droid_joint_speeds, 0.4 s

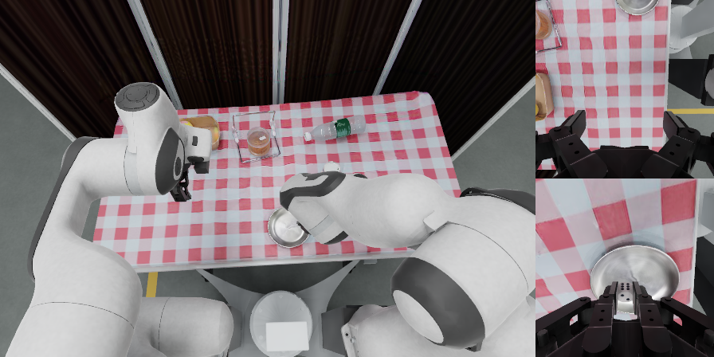R joints 17 1 20 -161 79 167 14, 315 -49 72, 7 34 -94, -98 17 -1, 16. L joints 1 -42 1 -153 0 112 45, 331 253 326, 1 -1 -100, -100 -2 -1, 85. Camera -3 44 1066, 42 2 -91, 2 -100 -1

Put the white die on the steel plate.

[0.04, 0.22, 0.04, 0.14, 0.35, 0.11, -0.30, 1.00, 0.00, 0.00, 0.00, 0.00, 0.00, 0.00, 0.00, 0.00]
